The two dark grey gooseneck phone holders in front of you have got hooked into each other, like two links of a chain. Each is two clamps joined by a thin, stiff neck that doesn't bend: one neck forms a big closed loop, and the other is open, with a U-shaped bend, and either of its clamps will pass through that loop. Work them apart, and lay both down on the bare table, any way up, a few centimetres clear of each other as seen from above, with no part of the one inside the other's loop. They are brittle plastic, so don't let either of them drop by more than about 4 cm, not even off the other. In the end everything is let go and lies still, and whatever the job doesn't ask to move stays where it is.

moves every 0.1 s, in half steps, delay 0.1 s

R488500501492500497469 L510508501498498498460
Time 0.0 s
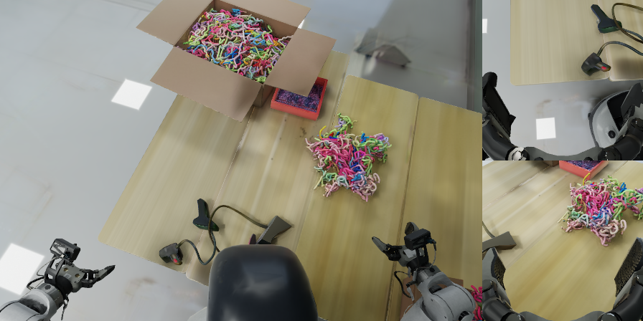C562 R616745321466526591594502534121e589766214 L393742299536557574591497458121e404745194

R478502502484500495469 L520514502494496495460
R472502503481498492480e543468464 L526516502495496493460e499474472
R472502501483498492500e554460457 L526516504494496495461e495464465
R472508500481496490500 L524524498490498495473
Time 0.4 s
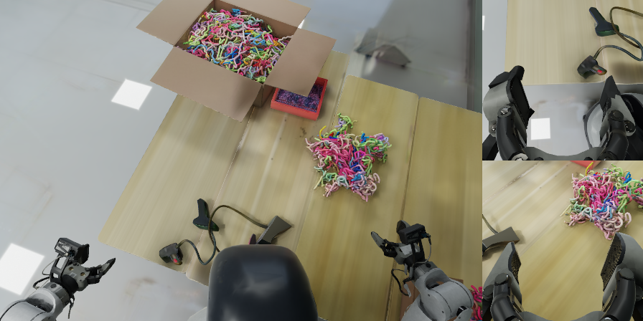C562 R611745321468537587594503534091e594763211 L396745300535558573592493462063e404743192

R474506500481496490500 L526522500492498495488
R474504502483498492500 L526520502492496495500e496472476
R482500502490498495500e540462477 L520512502496498496500e492464473
R484502501488498495500e546454474 L518518498494498497500
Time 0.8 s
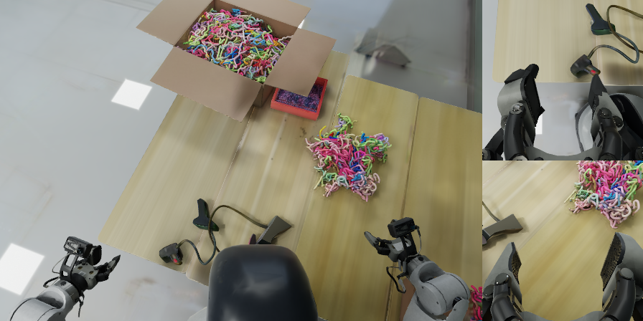C562 R607745322468546583594503534090e601757209 L401748301536560572593488464051e404739188

R482510496483498492500 L520520500492496495500
R476506500483496492500 L526518500493496493500
R474504502483498492500e546454500 L526518502493496493500e497486490
R482502502489498493500e541454494 L520514502494498495500e495484490
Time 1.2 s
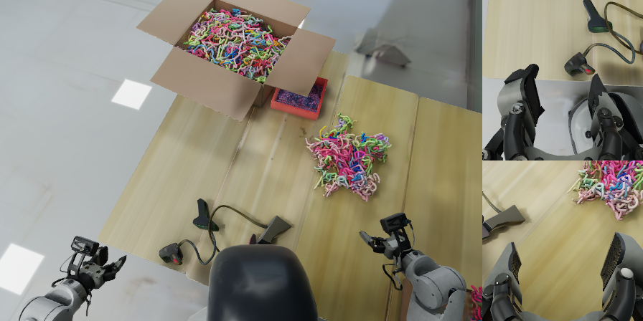C562 R603746322471557576594504533090e609750207 L405751301535562570593483468051e404737187

R480506500487496493500 L520516500494498495500
R480506500484498495500 L522518502495496493500
R474504500483496492500 L526518502493496493500
R476502502483498492500e547440514 L526518502493496493500
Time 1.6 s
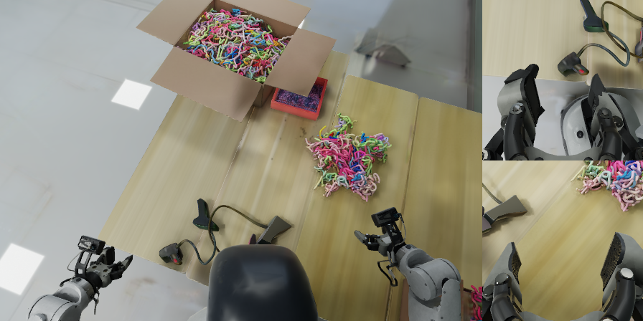C562 R600748322472565570594504534090e616743208 L408754301536563569593479471051e403736186

R484500503490498495500e538446503 L520512502
R484506499489496493500 L518512502496498496500
R480508498485498493500 L522516502494494495500
R474506502483498492500 L526518502493494493500
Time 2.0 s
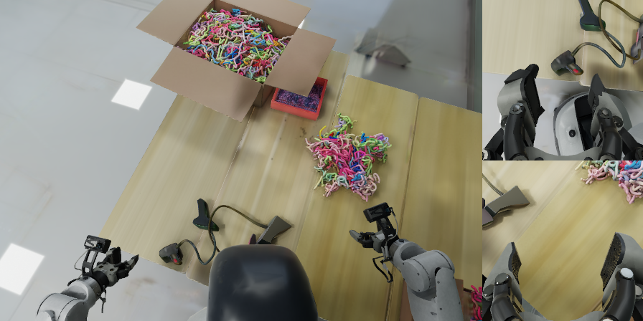C562 R596748322474574563594504534090e623732212 L412758302535565567594474476051e403736186

R474504502483498492500e537436535 L528516502493496493500e494494501
R474504502481496492500e535430537 L526516504493496493500
R476510502481496490500 L526518502493496493500
R476510502481498490500 L526518502493496493500
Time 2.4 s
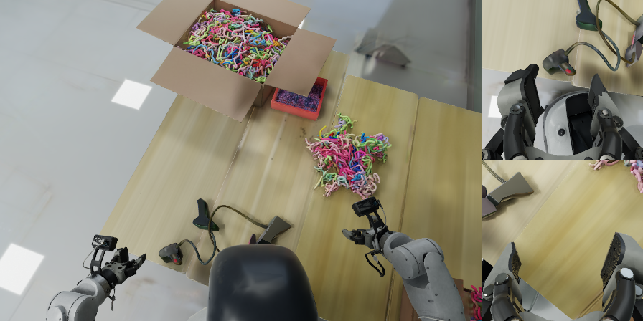C562 R591749323477582552594504534090e629721220 L417761303536567565593468482051e403736186

R476508500483498492500 L524516502495498493500
R476506502483496492500 L524514504495496493500
R474508502481498492500 L524516506493494493500
R474508504481498492500 L526516504493496493500
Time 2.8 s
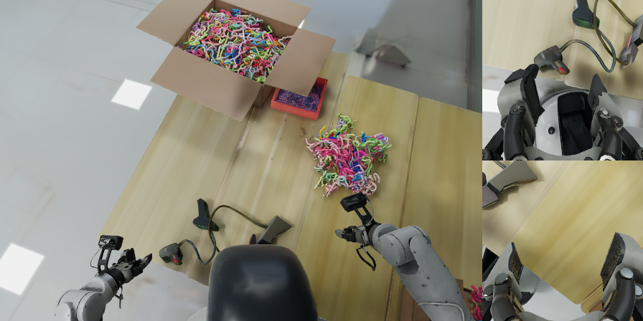C562 R586751322481589540594505534090e633710229 L422765303537569563592463487051e402737187

R478508504485496493500 L522514504495498493500
R480510502485498493500 L520512504495498493500
R476512500483498492500 L520512504494496495500
R474512502483498492500 L520514504494496495500
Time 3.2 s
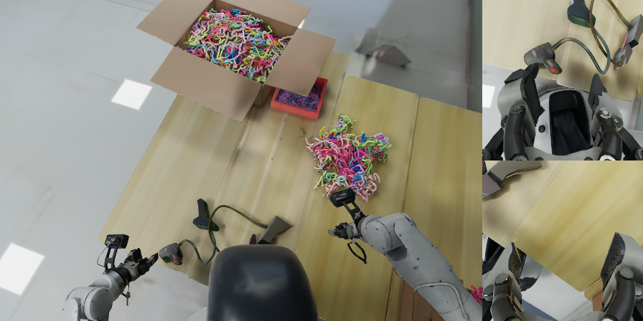C562 R581752323483594531594505535090e633699238 L425767304538570561591459491051e401737189

R474514502483498492500 L520514504495496493500
R482510502489498493500 L516508503496496496500
R482510502491498493500 L512508503496498498500
R478512502488498495500 L514508503496498496500
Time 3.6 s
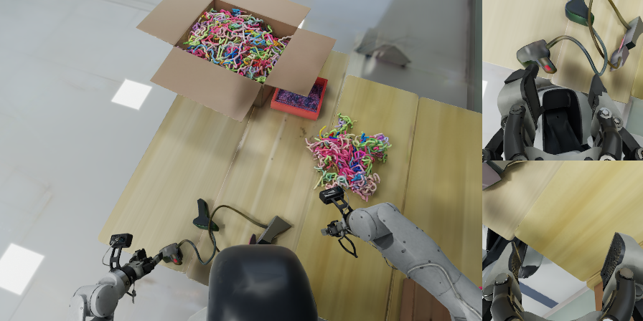C562 R576755323487597520594505535090e630689249 L428770304538571559589455496051e400738190

R474512502486498495500 L514508503496496496500
R474512502486498495500 L514510503494496495500
R474512504488498495500 L514510503494498495500
R478512504490500495500 L512508503496498496500
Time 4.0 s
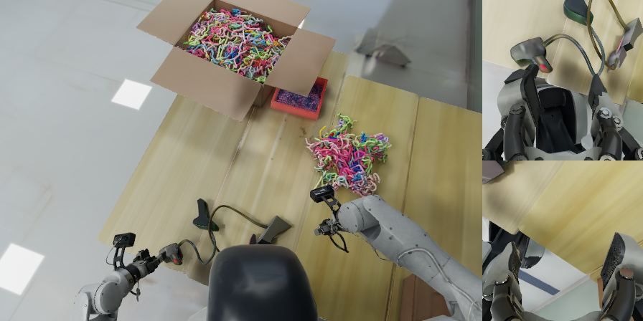C562 R571757323490599511593505535090e626683257 L431772305539572558588452500051e400739192

R478512502492502497500 L510508503496498496500
R476514502494502497500 L510508503496498496500
R474516504494502497500e475478530 L510508503496496498500
R474516504494502499500e475478532 L510508503496496498500
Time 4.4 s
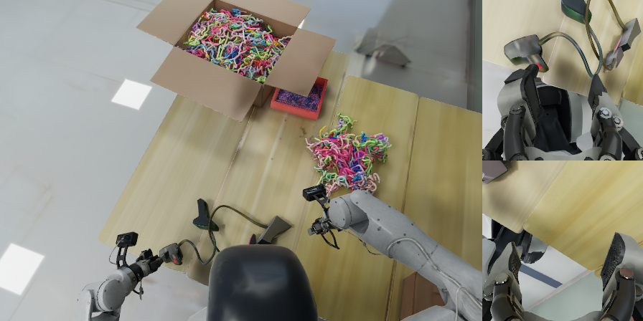C562 R566760324491599506594506533090e622680263 L432773305539572557587450504051e399740193

R478514502494504497500 L510506503498498496500
R476514502494504497500 L510506503498498496500
R474516502494504497500 L510506503496498496500
R478514502 L508506503
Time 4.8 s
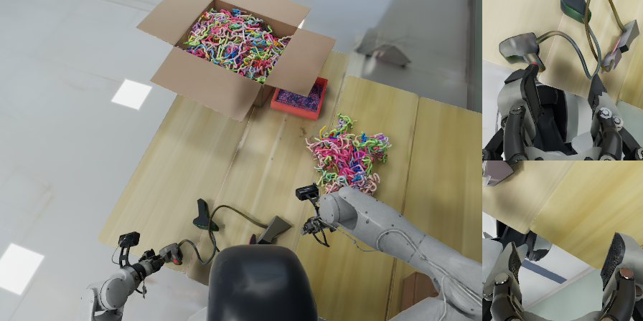C562 R562762324493600503595506530090e618678268 L434774306540572556585448506051e399741194

R478514502498504500500 L508506503496498498500
R476516502498508500500 L508508503494496495500
R476518502498510500500 L510508503496498496500
R474518502500510500500 L510508503496498496500
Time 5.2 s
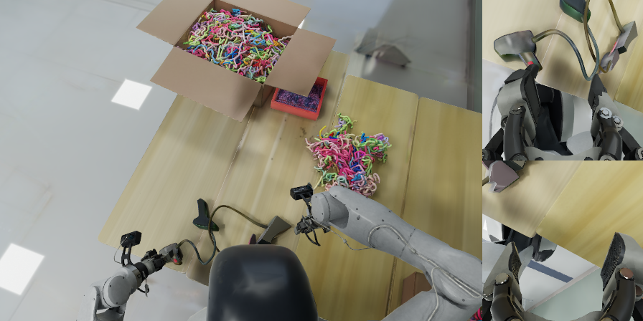C562 R557766325493600502597506525090e615678273 L436776306541573555584446509051e399742196

R474518502500510500500 L510508503496496496500
R474518500500510502500 L510508503496496498500
R478516500500508502500 L508508503496498498500
R478518500498510500500 L510508503494498495500
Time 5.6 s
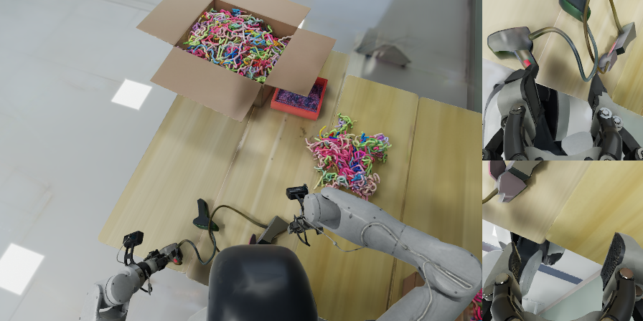C562 R552769325493600503598507517090e612680277 L438777307541574554582445512051e399743197

R476520502498512500500 L510510503494496495500
R476520502500514500500 L514508503494496495500
R476520502500514502500 L512510505495496493500
R474520500500514502500e480500518 L512510505495496493500
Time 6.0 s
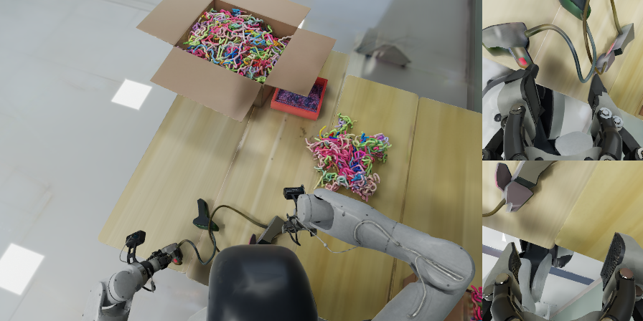C562 R547773326493600503600507507090e610682280 L440779307543574552580442517051e399745199

R484514499500508500500e481486512 L506506503
R490512501500508498500 L508506503496498496500
R484516505500514500500 L510510503494496495500
R480522502500516500500 L514510503495496493500
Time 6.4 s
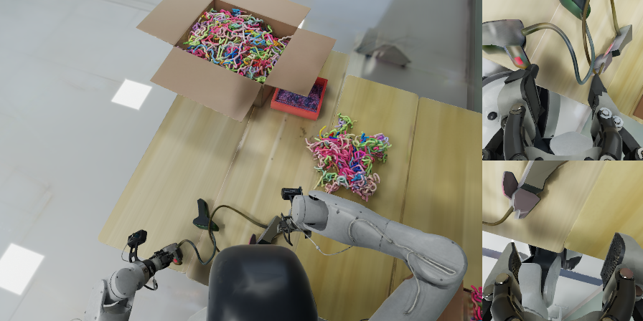C562 R545775326493600504600507499090e608682282 L441781308543575551578441521051e399746200

R478524500500516500500e480502518 L514510503495496493500
R482518498498510502500e479488514 L510508503494496495500
R488516501500510500500 L510508503494496495500
R485518507502516500500 L512508505495496493500
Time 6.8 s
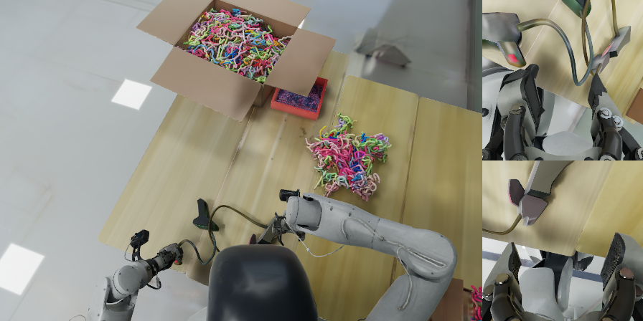C562 R541779326492600504599508489090e605683286 L443782308544575549575439525051e400747202

R480524500498518500500e482510517 L512510505493494493500
R480524500498518500500e476502518 L512510503493494493500
R490516501500508500500 L510506503496498496500
R490518499500510500500 L508508503496498496500
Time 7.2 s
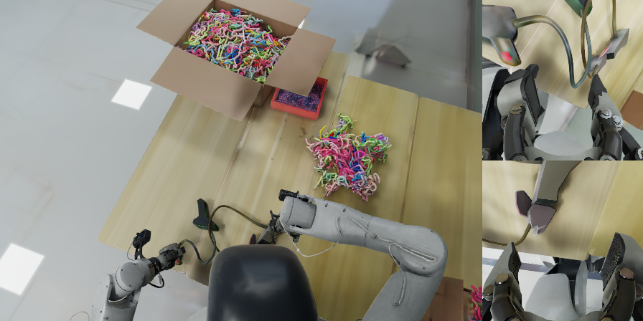C562 R537783326493600505597509477090e601686289 L445784309546575547571437531051e401749204

R488522501500516500500e481502512 L510510503495496493500
R482526500500518502500e474496516 L512510503493494491500
R488524505500516498500 L512510505493494493500
R488526503500516498500 L510508505493494493500
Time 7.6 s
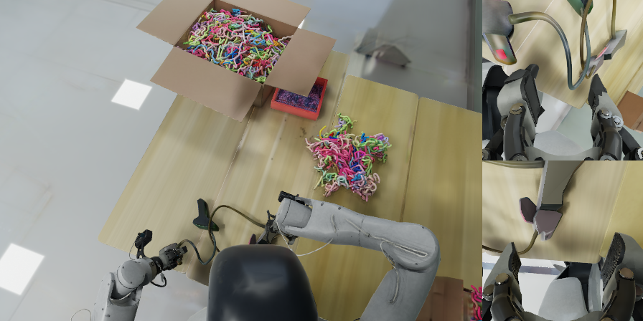C562 R534788327493600507593509464090e598687291 L447786310547576545567436537051e402751205

R486528501500516500500 L510508503493496493500
R484528499500516502500e467488515 L510508503493496493500
R484528501500518502500e458476516 L510510505493494493500e517516508
R497516506500510496500 L508506505496496496500e518514506
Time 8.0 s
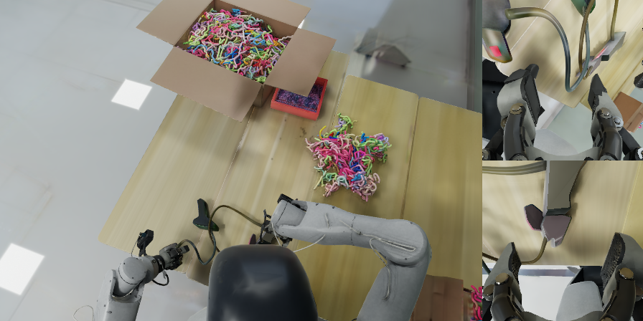C562 R531794326492599507587510452090e594688293 L448788310549576543563435543051e403753207

R497516506500508498500 L506504503496498496500
R494520503502512500500e471488509 L506504503496498496500
R492524499500512500500e465484511 L506504503496496496500
R498518504500508496500 L506504503496496496500
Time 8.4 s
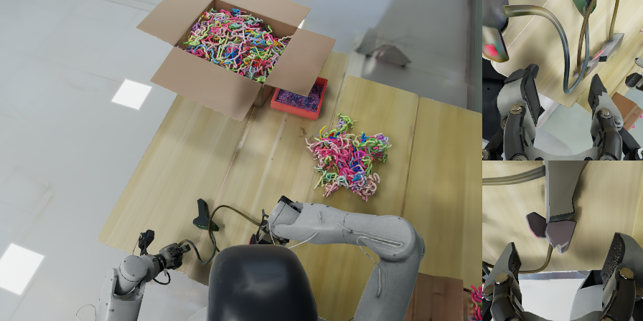C562 R530798327493599507583510445090e589686295 L449789311550576542561435545051e405755208

R497516506502508498500 L504504502
R496518502500508500500 L504504502496498498500
R496518498500508500500e479496506 L504504502
R498510500e478488504 L504502502e514508503
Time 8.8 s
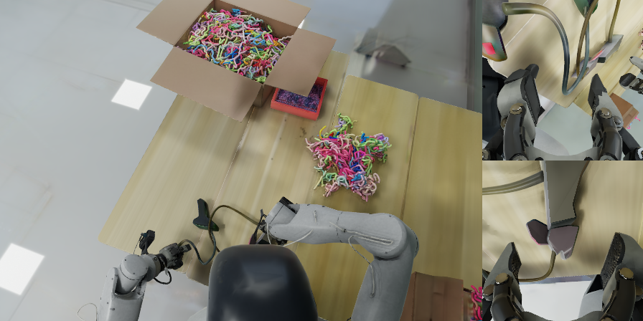C562 R529800328494599508580510441090e586686297 L450790311550576542559435547051e406755209

R502508502500502498500 L502502500498500498500e514508501
R498508502500504500500
R498512500 L500500504500498498500
R498512500500504500500
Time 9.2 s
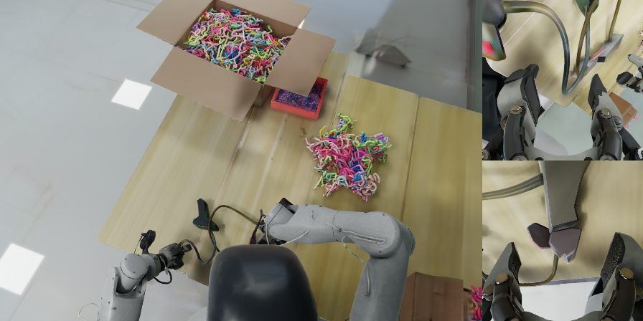C562 R528802328494599509578510439090e583686298 L450790311551576541558434548051e407756209

R500510500 L502502502498498498500
R498510500500504500500e488496503
R498510500e486496503
R500508502500502500500 L502502498498498498500
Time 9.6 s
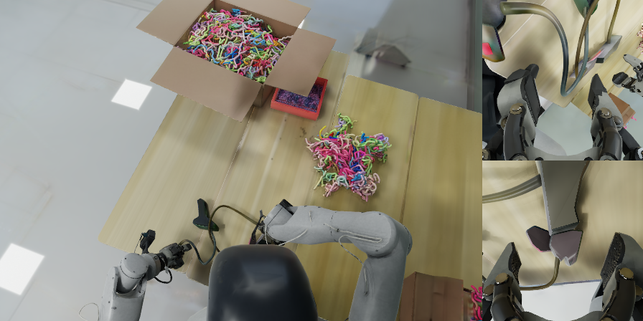C562 R528804328495599509577510437090e582686298 L450790312551575541557434549051e408757209

R500506504 L504502498
R500510500500504500500 L502502500
R498510498 L502502500498500498500
R498510498500504500500 L502502500
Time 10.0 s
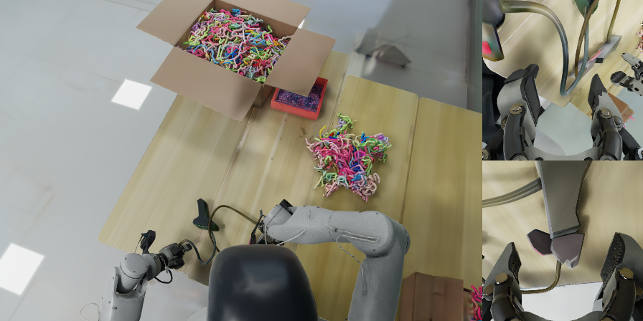C562 R528805328494599509575510435090e581687299 L450790312552575541556434550051e408757209

R500510500 L502502502498498498500
R500510500500504500500
R500506500e488496503
Re488494501
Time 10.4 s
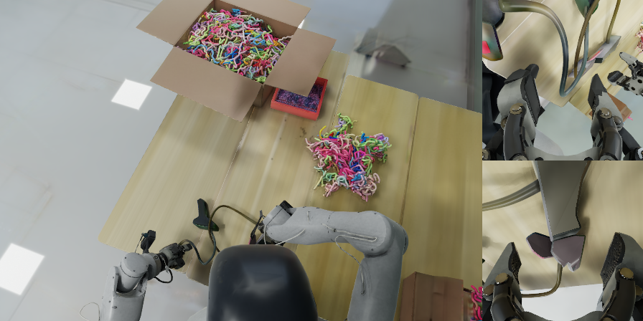C562 R528807328494599509573511433090e580688299 L451791312552575541556434551051e409757210

hold
hold
hold
R500510504 L506508505
R499522506 L513516509
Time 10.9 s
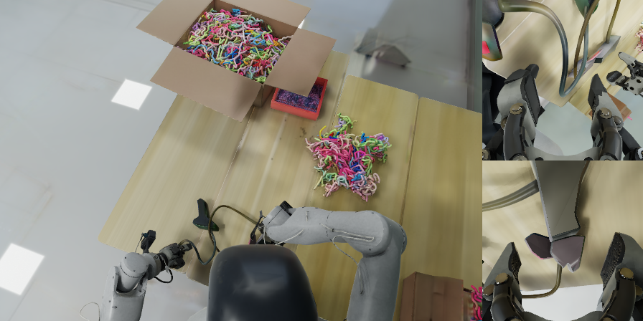C562 R528808329494599510573511433090e579688299 L451791312552575541555434551051e409758210

R500530502 L515520509
R500526500 L513516509
R500522500 L511514507
R500522500e477504506 L511512509
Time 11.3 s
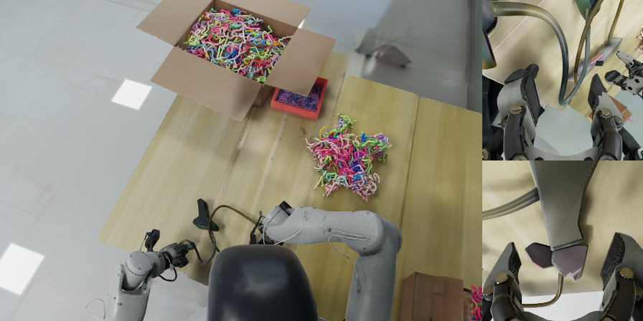C562 R528812329495599510573511433090e578691300 L453794314552575540555434551051e410759212

R498522498e475502506 L509512507500500498500
R500518500 L507512507e520512506
R500516502 L507512507e520512506
R500516498 L509508507
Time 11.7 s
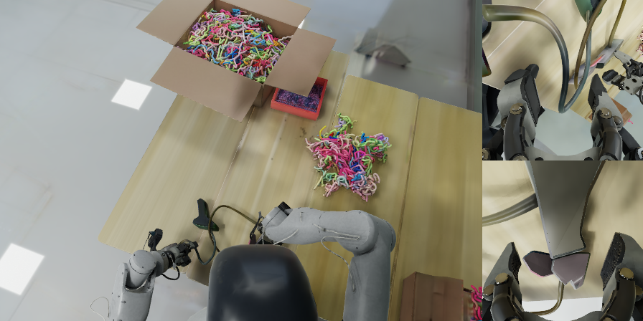C562 R527816330495599510573511433090e574692301 L455797315553575541554434551051e413760213

R500514498 L508508505
R500514498e478498504 L506508505
R500514500e476496504 L504506504
R502508502 L504504504
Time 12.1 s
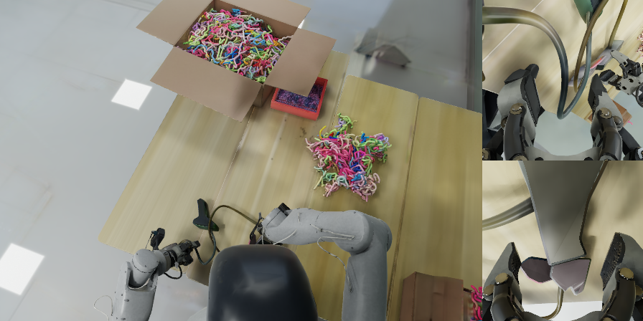C562 R527818330494599509573511433090e573693301 L457799316553575540554434551051e415761213

R500506502 L504504502
R500508498500498500500 L504506502e516508503
R500510498 L504506504e518508504
R500510498e480498502 L504504504
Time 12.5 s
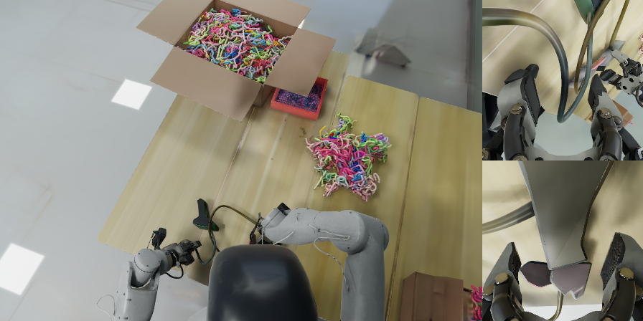C562 R527819330494599510574511434090e570693302 L458800317553575540554434551051e416762214

R500512498e476498502 L502506504
R502510500 L502506504
R500508502 L504506504
R498510500 L504506504500500500500
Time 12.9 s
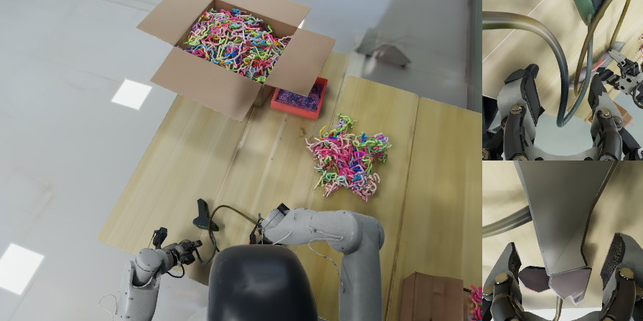C562 R527821331495599510574511434090e568693302 L458801317553575541554434551051e417763214

R498510498 L504506502
R500508498e482498500 L502504502
R500506498e482496500 Le512504503
Le512504503
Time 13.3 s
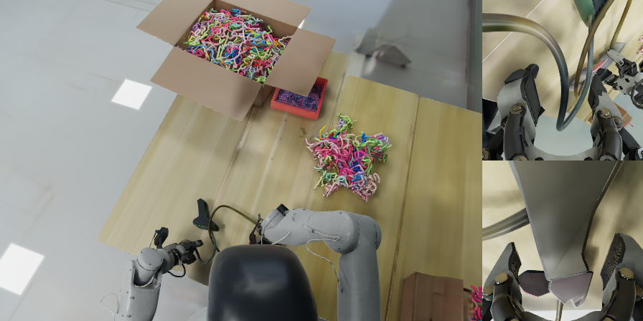C562 R527823330494599510574511433090e567694302 L459802318553575540554434552051e418763215

hold
hold
hold
R500500500500500500460 L498500502500500500460
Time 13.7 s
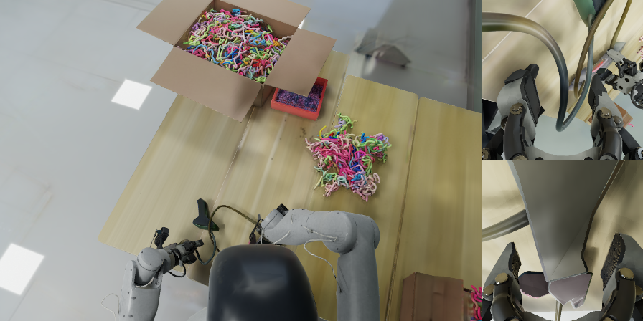C562 R527823330495599510574511434090e566693302 L459802318553574540554434551051e419764215

R500500500500500500460 L500500502500500500460
R500500500500500500460 L500500500500500500462
R500500500500500500460 L500500500500500500481
R500500500498500500460 L500500500500500500490
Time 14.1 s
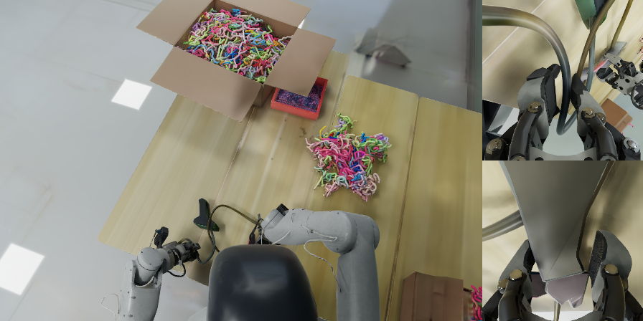C562 R527823331494599510574511434060e565693302 L459802318553575540554434552011e419764215

R500500500500500500460 L500500500500500500490
L500500500500500500490
R500490498 L500490500
R498480500 L500482500
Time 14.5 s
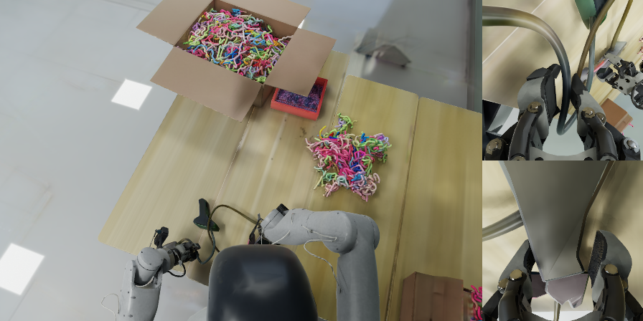C562 R527822330494599510574511434060e566692302 L459802318553575540554434552011e419764215

R496466502 L500470502
R494456501 L500462502
R496470504 L500472504
R498488504 L498488504
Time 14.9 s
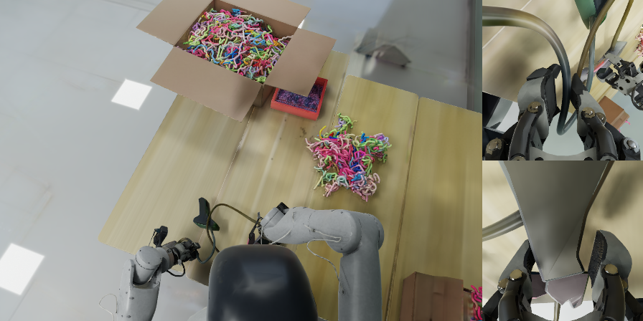C562 R527816330495599510574511434060e566688301 L459796318553575540554434552010e418763216

hold
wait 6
R494496503504502498490 L506500501496504498490
R487490507506506497490 L512500501492508497490
R477486508510508497490 L520500502492510497490
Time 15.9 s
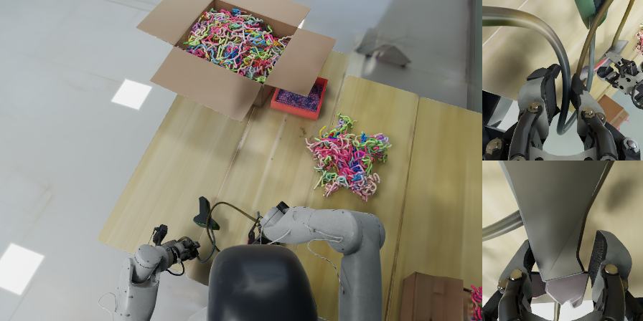C562 R526815331496599512572511432060e566687301 L460795318555575537555435552010e416763218

R473486510512508497490 L524498502492512497490
R478490504508504497490 L518500500494510497490
R479492506507506495490 L514500499498510502490
R479490512507510493490 L518500498498514504490e467490527
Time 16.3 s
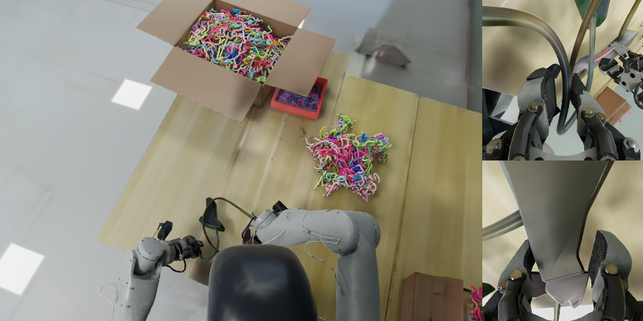C562 R522813332500598518569513429060e562686301 L463795318558576531557436551010e413763224

R475490514507508495490 L518500498498514504490e463488531
R477494514501508490490 L512504497503514510490
R480498516497512486490 L512506495505516516490
R482502518495508486490 L508502499513514515490
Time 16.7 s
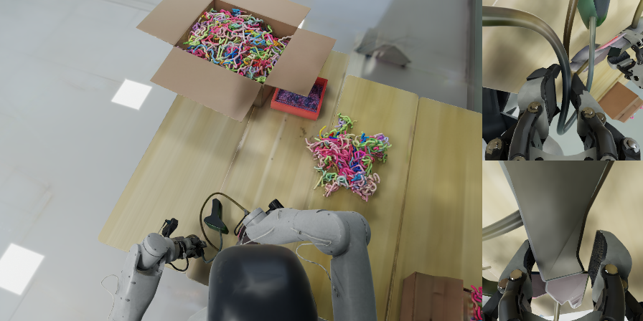C562 R518811336510598520563509423060e556688301 L466795318555580525567440543010e408761228

R489508513493504485490 L500498504517512512490
R497512508493500487490 L489498507520506506490
R504514502491498489490 L485498511522504502490
R510516499491496491490 L481498512522500498490
